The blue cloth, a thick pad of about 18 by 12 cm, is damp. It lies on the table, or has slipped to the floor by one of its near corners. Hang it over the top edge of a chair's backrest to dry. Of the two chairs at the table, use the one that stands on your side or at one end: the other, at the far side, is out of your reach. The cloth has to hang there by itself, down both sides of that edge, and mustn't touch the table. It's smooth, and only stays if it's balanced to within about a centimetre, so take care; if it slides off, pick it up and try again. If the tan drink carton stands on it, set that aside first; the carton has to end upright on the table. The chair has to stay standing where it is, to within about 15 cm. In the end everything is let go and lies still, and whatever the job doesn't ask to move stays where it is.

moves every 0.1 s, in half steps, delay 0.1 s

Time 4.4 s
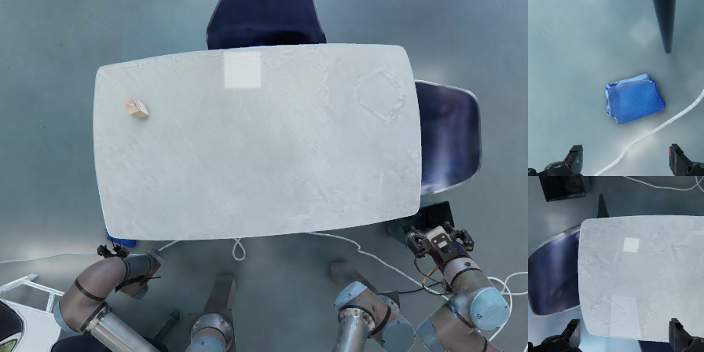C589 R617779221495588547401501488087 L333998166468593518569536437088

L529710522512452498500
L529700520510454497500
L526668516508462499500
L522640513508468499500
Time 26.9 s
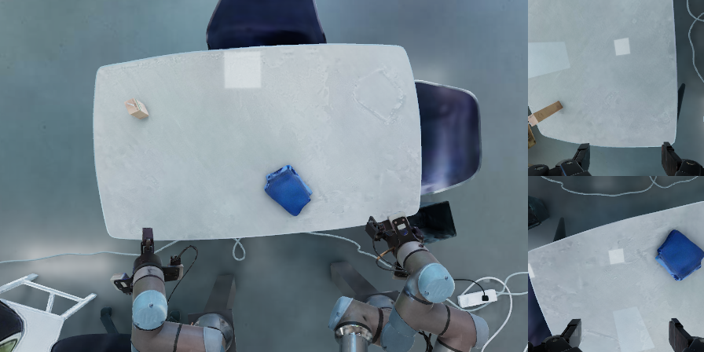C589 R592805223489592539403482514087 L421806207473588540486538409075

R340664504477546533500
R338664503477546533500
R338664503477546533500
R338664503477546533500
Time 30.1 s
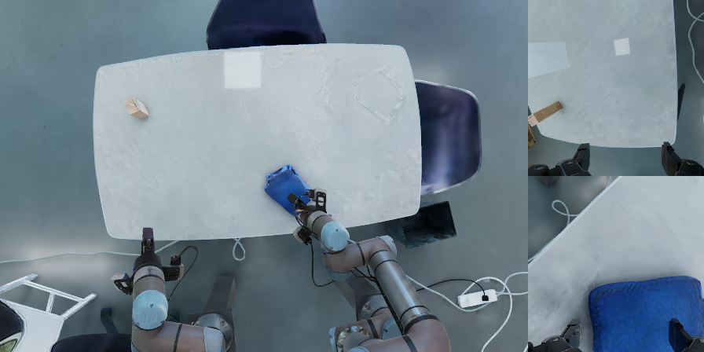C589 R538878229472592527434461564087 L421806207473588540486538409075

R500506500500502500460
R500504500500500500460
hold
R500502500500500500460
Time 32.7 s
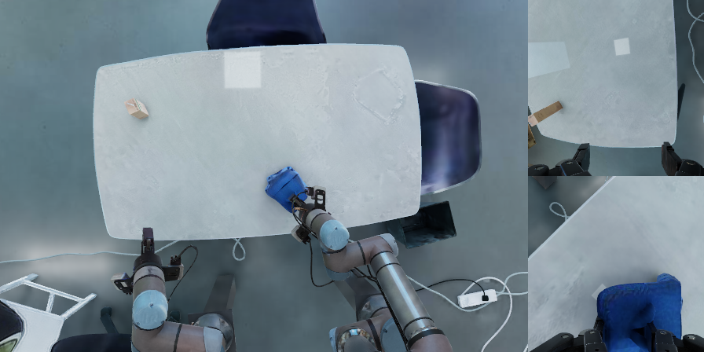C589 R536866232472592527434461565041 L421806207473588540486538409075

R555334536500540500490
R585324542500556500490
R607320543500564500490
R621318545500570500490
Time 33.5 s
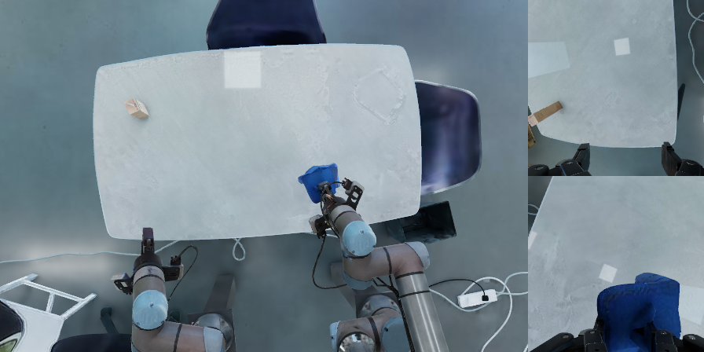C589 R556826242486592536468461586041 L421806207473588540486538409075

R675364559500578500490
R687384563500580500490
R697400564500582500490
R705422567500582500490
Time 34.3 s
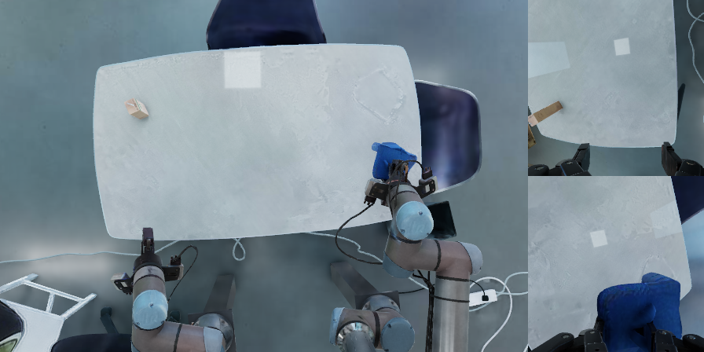C589 R601801258511592537528461588041 L421806207473588540486538409075

R720500574500576498490
R720512574500574500490
R718522573500576500490
R718534573500576500490
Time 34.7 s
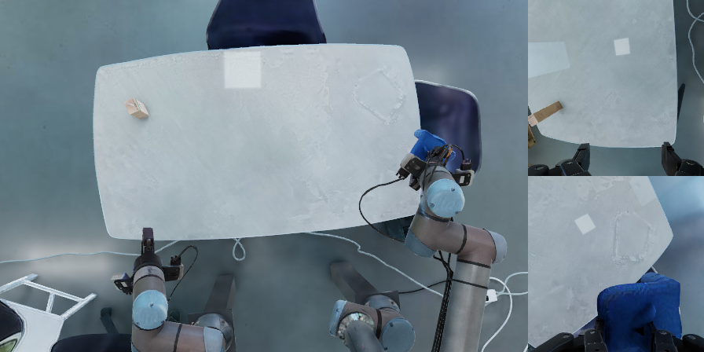C589 R627801267523592532553461575041 L421806207473588540486538409075

R716542573500576500490
R714554571500576500490
R712564570500576500490
R709576568500576500490
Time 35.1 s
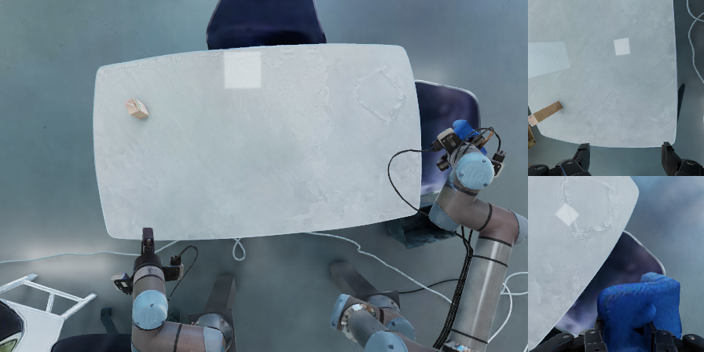C589 R652805276531592523574461555041 L421806207473588540486538409075

R705586567500576500490
R691592563500572500490
R679596560500568500490
R651586550500558500490
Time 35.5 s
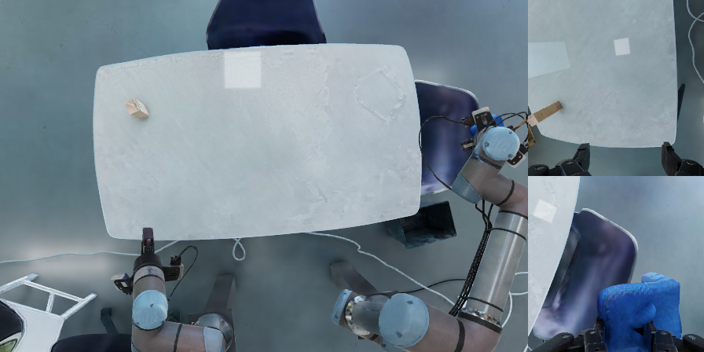C589 R677814284537592512587461529041 L421806207473588540486538409075

R626576540500548500490
R585554526500532500490
R554536516500520500490
R529520508500512500490
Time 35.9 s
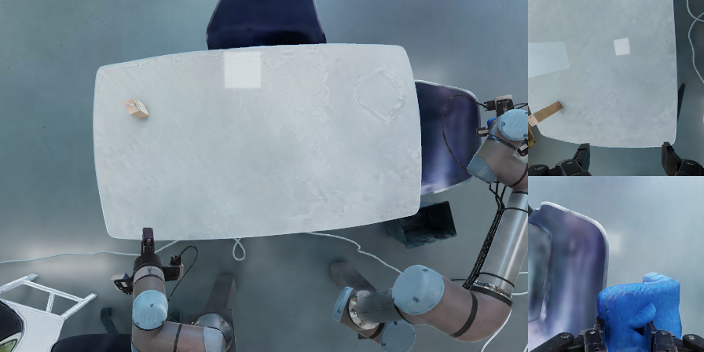C589 R692823289539592505592461510041 L421806207473588540486538409075

R516512504
R508506503
R504504501
hold
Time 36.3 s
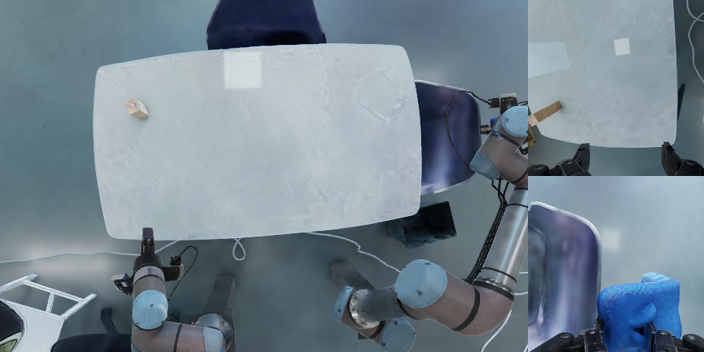C589 R695825290539592503592461507041 L421806207473588540486538409075

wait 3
R495526503499498496490
R493552507499500492490
R490588511500500488490
R488616514500502486490
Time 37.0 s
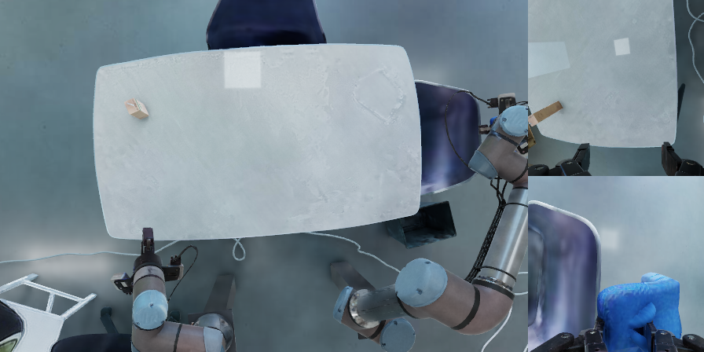C589 R695828290540592503591460507041 L421806207473588540486538409075

R484630516501502482490
R480636515501502480490
R474628510501502468490
R471618508502500458490
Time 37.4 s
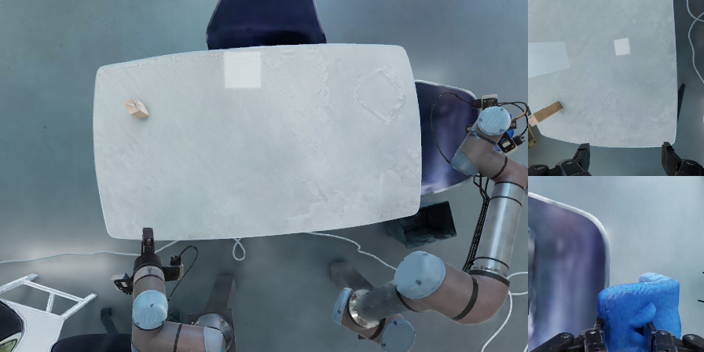C589 R693842292547588503588453506041 L421806207473588540486538409075

R465606503501500448490
R460598500502500440490
R462582499503500438490
R464570497502500440490
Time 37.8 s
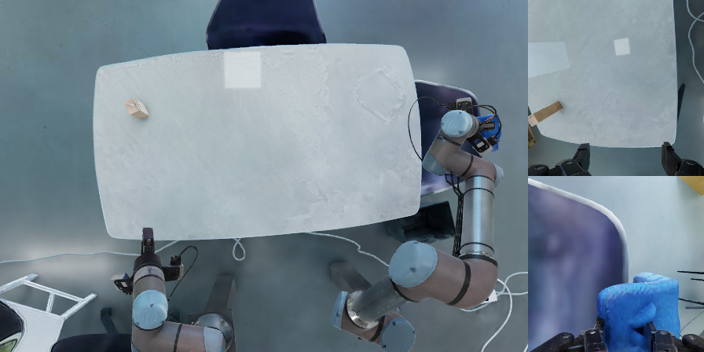C589 R690855293563577503577437506040 L421806207473588540486538409075

R470560496502500440490
R474552496503500438490
R476550497503500438490
R476548497503500436490
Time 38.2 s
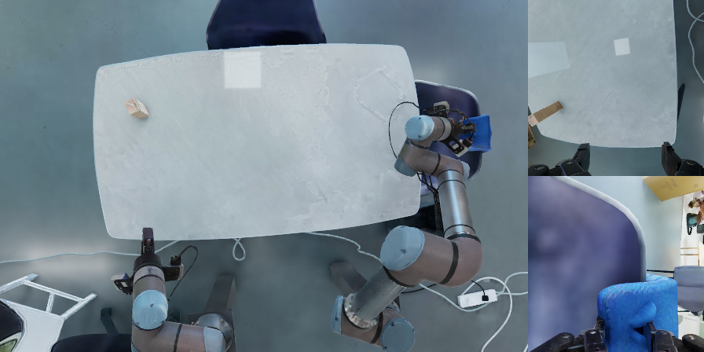C589 R687863293581559504558419505040 L421806207473588540486538409075

R480536495501500452490
R486524496501500468490
R490514497501502482490
R494506497501500492490
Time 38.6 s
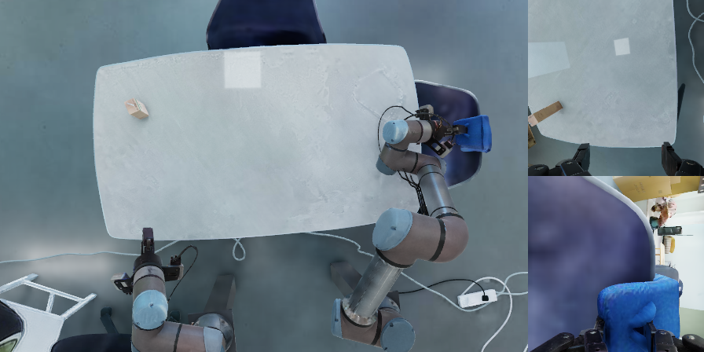C589 R685867293592540504540408505040 L421806207473588540486538409075

R498502500
R498502500
hold
hold
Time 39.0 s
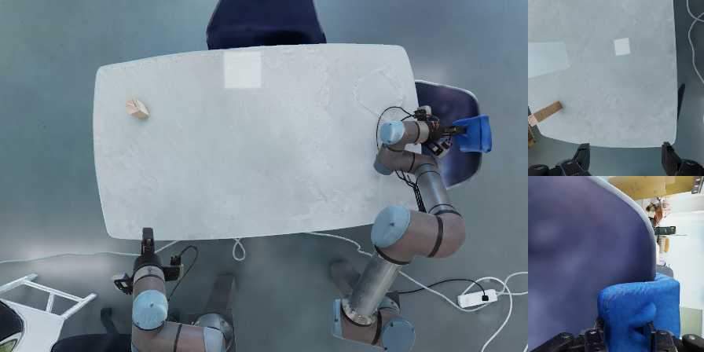C589 R684868293593538504537407504040 L421806207473588540486538409075

hold
hold
hold
hold
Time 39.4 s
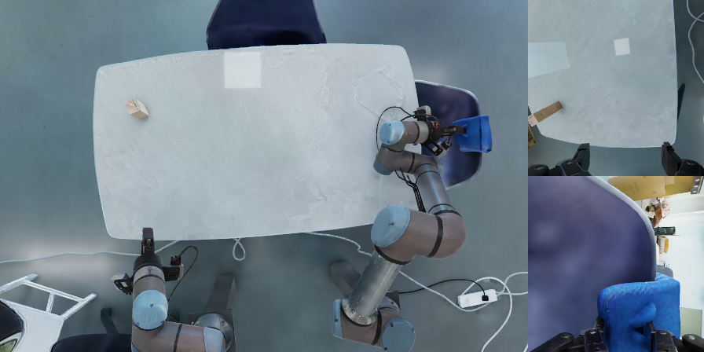C589 R684868293593537505537407504040 L421806207473588540486538409075

hold
hold
hold
hold
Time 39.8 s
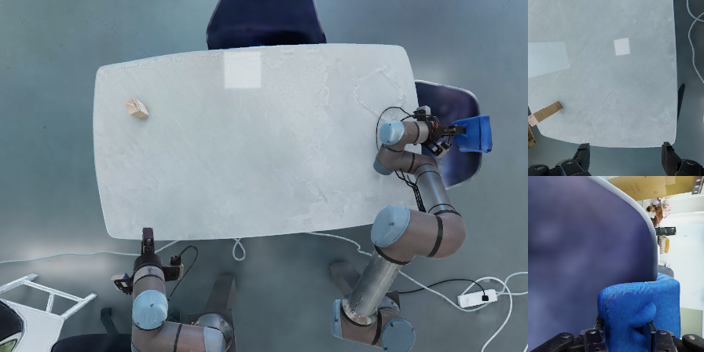C589 R684869293592538505538407505040 L421806207473588540486538409075

hold
R502496500
hold
hold
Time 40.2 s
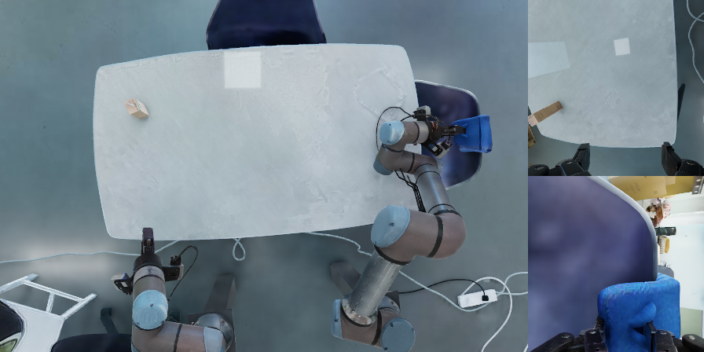C589 R684868293592538505538407504040 L421806207473588540486538409075

hold
hold
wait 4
R500500500500502500514
R500500500500502500506
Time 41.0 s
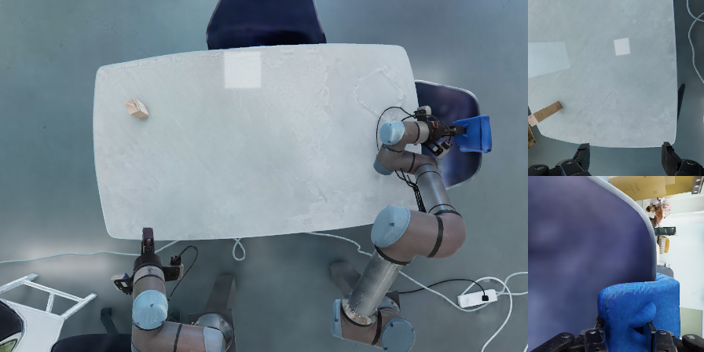C589 R684868293593538505538407504040 L421806207473588540486538409075

R498500500500500500506
R498500502500500500506
R498500502500500500506
hold
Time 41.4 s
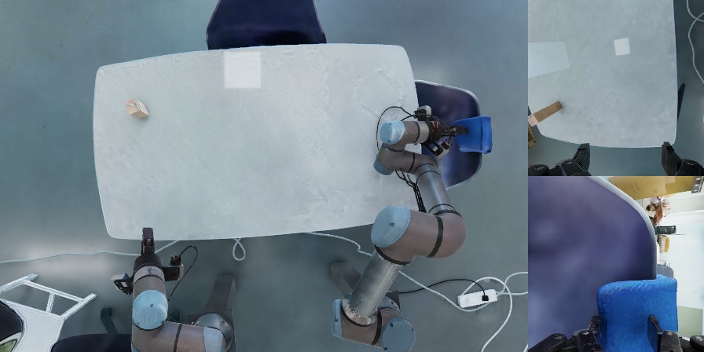C589 R684868293593538504538407504048 L421806207473588540486538409075

hold
hold
hold
hold
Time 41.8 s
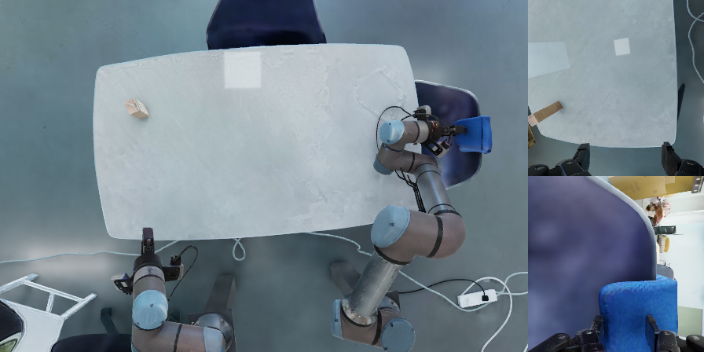C589 R684868293593538504538407504046 L421806207473588540486538409075

hold
hold
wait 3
R500500498500500500521
R500500498500500500520
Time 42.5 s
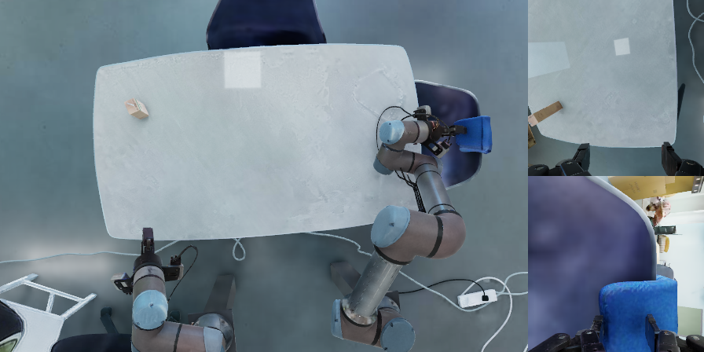C589 R684868293593538504538407504046 L421806207473588540486538409075

R500500498500500500520
R500500500500500500520
R500500500500500500511
hold
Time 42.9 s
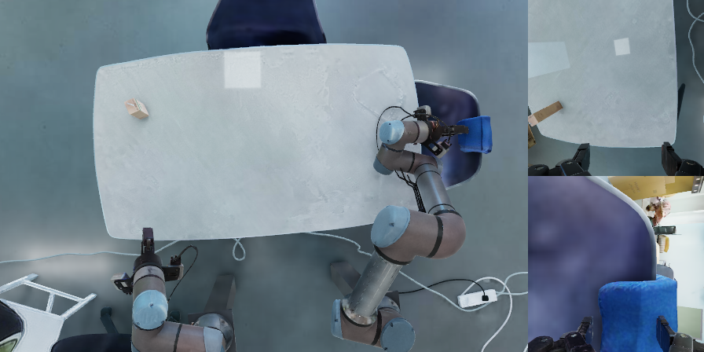C589 R684868293593538504537407504066 L421806207473588540486538409075

hold
hold
hold
hold
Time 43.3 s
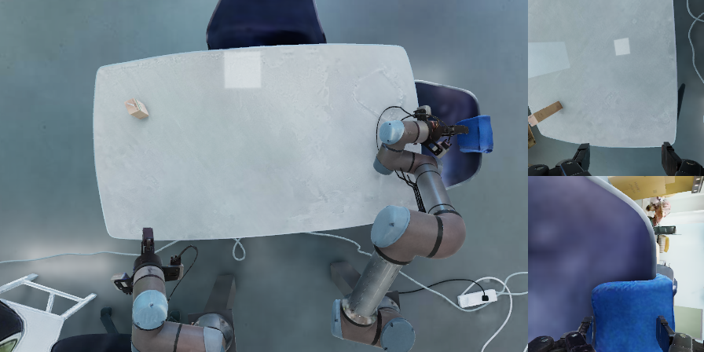C589 R684868293593538504537407504066 L421806207473588540486538409075

hold
hold
R476488499
R454478498
R454478498
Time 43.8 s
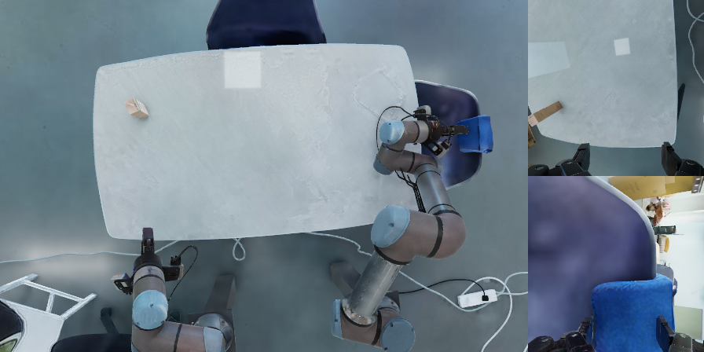C589 R683868293593538504538407504066 L421806207473588540486538409075

R462482497
R476490499
R486494498
R492498499
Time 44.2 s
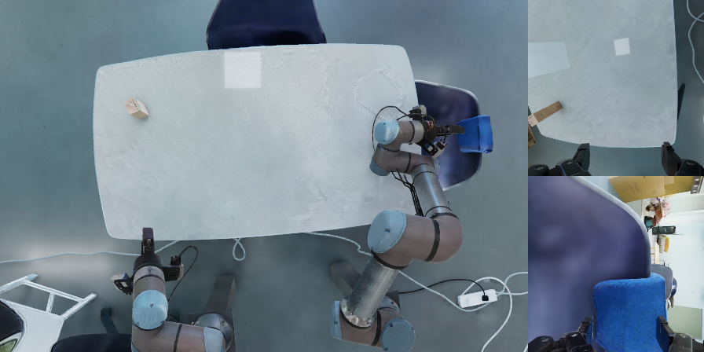C589 R679865293593538504538407504066 L421806207473588540486538409075

R496500499
hold
hold
hold
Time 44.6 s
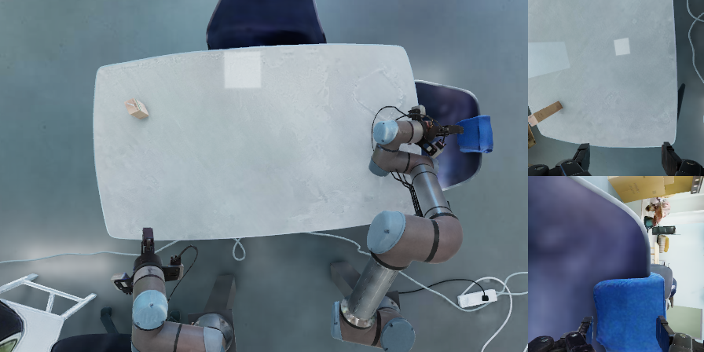C589 R678865293593538504537407504066 L421806207473588540486538409075

hold
R494476501496486512500
R486450502494474525500
R477418503490458541500
R471394502488446553500
R469392502488444555500
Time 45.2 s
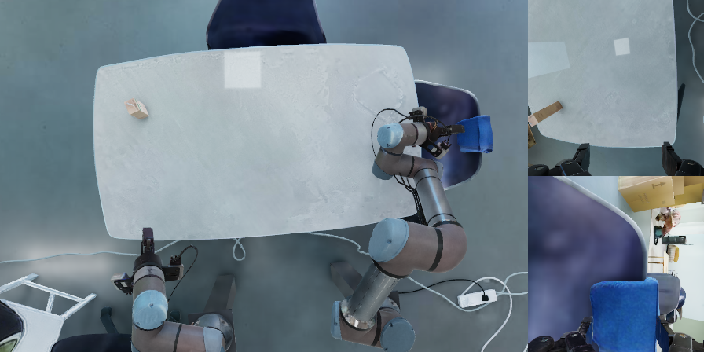C589 R677860293588546511545411510066 L421806207473588540486538409075

R468398499489448551500
R476426499493462537500
R482452497495474523500
R490472499498486514500
